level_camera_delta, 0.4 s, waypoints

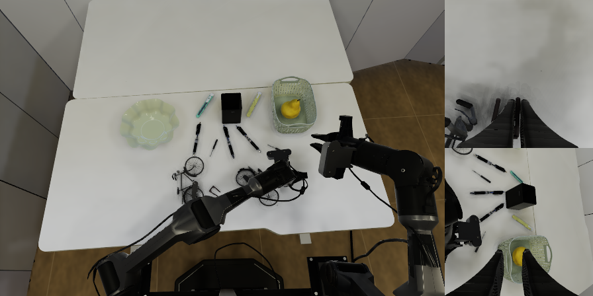R 227 616 300, -50 65 57, 4 -64 77, 14. L 215 938 307, 26 94 23, 96 -27 2, 3. Camera 960, -1 91 42, 100 1 0

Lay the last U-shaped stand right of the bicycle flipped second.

R500500500500500500501 L503507501500501499497
